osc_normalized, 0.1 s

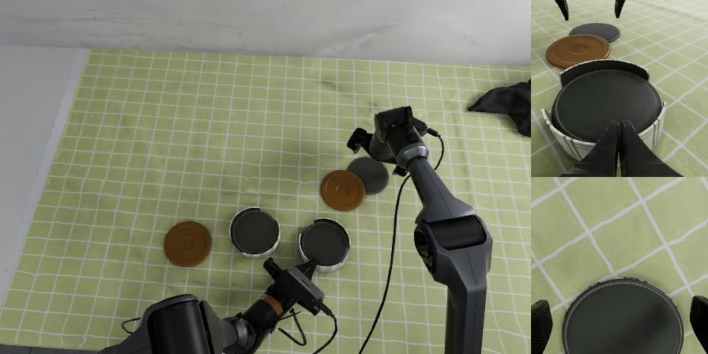R 503 -210 33, 17 -10 -98, -51 -86 0, 97. L 233 -54 45, 71 -62 -34, -65 -76 1, 0. Camera 17 44 931, 43 1 -90, 5 -100 1

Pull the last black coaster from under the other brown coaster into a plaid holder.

[-0.005, -0.001, -0.024, 0.003, 0.012, 0.000, -0.97, 0.000, 0.000, 0.000, 0.000, 0.000, 0.000, 1.00]
